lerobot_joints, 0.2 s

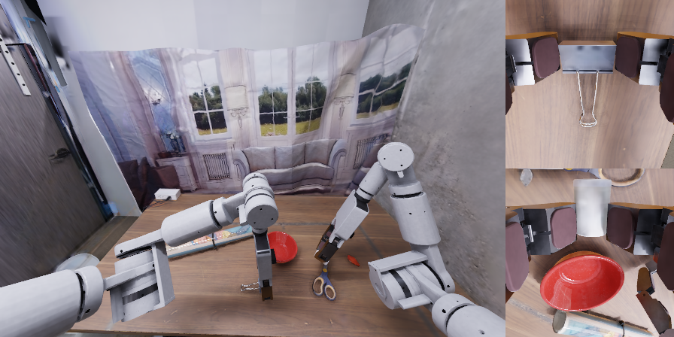R joints 156 -89 74 84 53 -136 -10, 489 -275 102, -4 33 -94, -83 51 21, 23. L joints -143 -115 159 -75 -45 107 0, 419 -56 32, 0 -9 -100, -100 -5 0, 46. Torso joints 342. Base. Camera 49 -3 717, 89 -2 -46, -2 -100 0
{"right_j1.pos": 156.0, "right_j2.pos": -89.2, "right_j3.pos": 74.5, "right_j4.pos": 84.1, "right_j5.pos": 52.7, "right_j6.pos": -135.7, "right_j7.pos": -10.1, "right_grip.pos": 22, "left_j1.pos": -143.2, "left_j2.pos": -115.4, "left_j3.pos": 158.9, "left_j4.pos": -75.1, "left_j5.pos": -45.4, "left_j6.pos": 106.7, "left_j7.pos": 0.4, "left_grip.pos": 45, "t1.pos": 341.7, "forward.pos": 0.0, "left.pos": 0.0, "turn_left.pos": 0.0}

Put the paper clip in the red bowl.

{"right_j1.pos": 156.0, "right_j2.pos": -89.2, "right_j3.pos": 74.5, "right_j4.pos": 84.1, "right_j5.pos": 52.7, "right_j6.pos": -135.7, "right_j7.pos": -10.1, "right_grip.pos": 22, "left_j1.pos": -144.5, "left_j2.pos": -115.0, "left_j3.pos": 158.5, "left_j4.pos": -76.7, "left_j5.pos": -46.8, "left_j6.pos": 107.3, "left_j7.pos": -0.2, "left_grip.pos": 44, "t1.pos": 341.8, "forward.pos": 0.0, "left.pos": 0.0, "turn_left.pos": 0.0}
